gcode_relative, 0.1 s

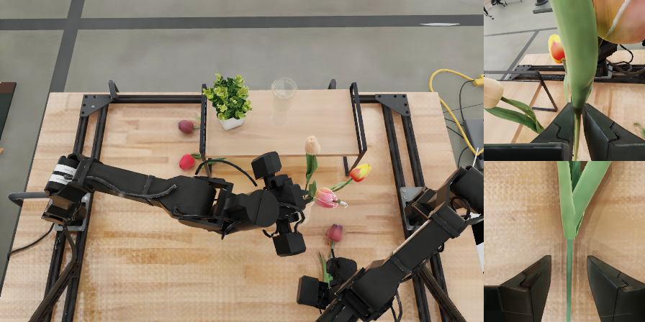R -216 -193 19, 3 18 -98, -19 -97 -18, 27. L -50 -114 301, 35 -83 -43, -93 -26 -25, 7. Camera -300 10 1014, 42 0 -91, 0 -100 0

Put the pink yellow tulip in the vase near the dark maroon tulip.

T1 G91 G1 X0.0 Y0.0 Z0.0 A0.0 B0.0 C0.0 S26.0
T2 G91 G1 X9.4 Y-4.1 Z6.2 A-2.4 B2.3 C2.5 S0.0
